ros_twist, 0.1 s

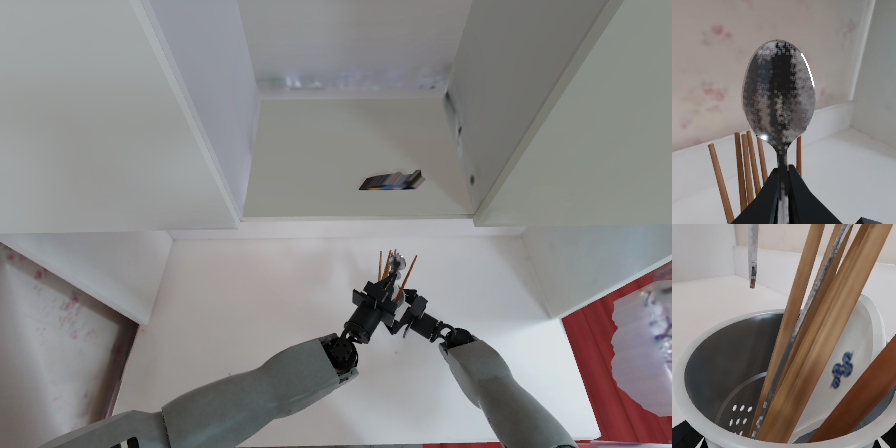R 478 -74 54, 57 82 -9, 82 -57 -1, 76. L 469 -67 233, 82 -57 -3, -57 -82 5, 6. Base. Camera 163 60 943, 54 0 -84, 0 -100 0

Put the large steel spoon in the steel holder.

right_twist: {linear: {x: 0.000, y: 0.000, z: 0.000}, angular: {x: 0.00, y: 0.00, z: 0.00}}
right_gripper: {position: 0.072}
left_twist: {linear: {x: 0.004, y: 0.032, z: -0.161}, angular: {x: 0.03, y: 0.00, z: 0.04}}
left_gripper: {position: 0.001}
cmd_vel: {linear: {x: 0.000, y: 0.000}, angular: {z: 0.00}}
